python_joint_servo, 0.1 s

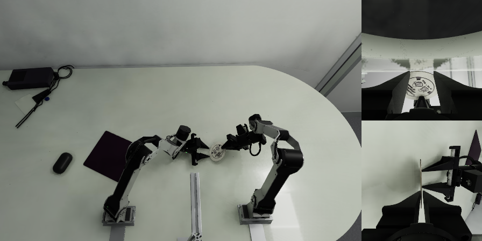R joints -5 106 56 -44 -46 -7, 290 -190 67, 1 72 -70, 1 70 72, 3. L joints -40 131 63 27 42 31, 292 -117 11, -1 -87 -49, 100 -1 1, 43. Camera -150 47 1004, 54 -3 -84, -2 -100 2
right.servo_j([-0.093, 1.848, 0.970, -0.772, -0.798, -0.120])
right.gripper.move(0.003)
left.servo_j([-0.699, 2.288, 1.099, 0.465, 0.725, 0.544])
left.gripper.move(0.043)

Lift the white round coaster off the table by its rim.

right.servo_j([-0.100, 1.814, 0.985, -0.822, -0.801, -0.091])
right.gripper.move(0.000)
left.servo_j([-0.678, 2.210, 1.073, 0.387, 0.736, 0.564])
left.gripper.move(0.041)
